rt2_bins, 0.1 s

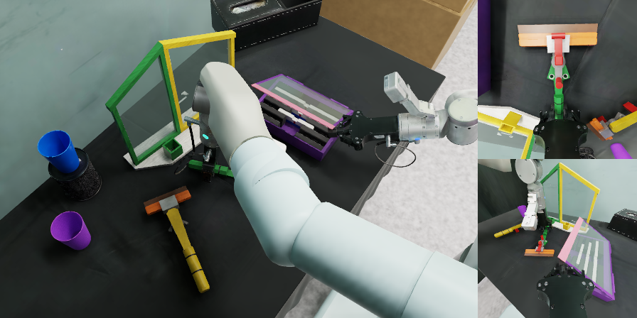R 377 -112 104, 81 46 -35, 49 -87 -2, 0. L 560 90 20, 9 3 -100, -45 89 -1, 22. Camera 213 419 840, 33 -40 -86, -78 -63 0

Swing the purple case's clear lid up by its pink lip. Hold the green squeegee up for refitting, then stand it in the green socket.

0 127 122 131 129 129 132 255 129 127 129 128 127 128 255
